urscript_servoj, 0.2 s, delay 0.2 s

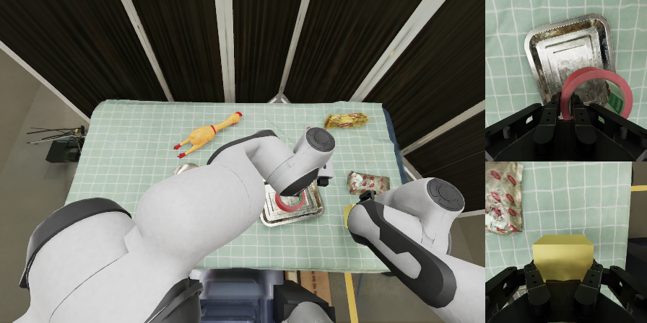R joints -13 -11 -11 -159 -6 150 27, 351 -401 121, 0 -2 -100, -100 1 0, 58. L joints -27 27 -16 -111 8 135 -3, 451 -171 104, -4 -1 -100, -100 -1 4, 14. Camera 228 -4 853, 37 1 -93, 6 -100 1
servoj([-0.2209, -0.1837, -0.1999, -2.7835, -0.1055, 2.6096, 0.4688]) # right
rq_move(82) # right
servoj([-0.4766, 0.4700, -0.2852, -1.9340, 0.1399, 2.3587, -0.0520]) # left
rq_move(214) # left

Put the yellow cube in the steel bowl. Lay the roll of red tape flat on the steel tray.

servoj([-0.2232, -0.1946, -0.2115, -2.7874, -0.1018, 2.6034, 0.4374]) # right
rq_move(203) # right
servoj([-0.5315, 0.5929, -0.2339, -1.8691, 0.2126, 2.4374, -0.1197]) # left
rq_move(255) # left
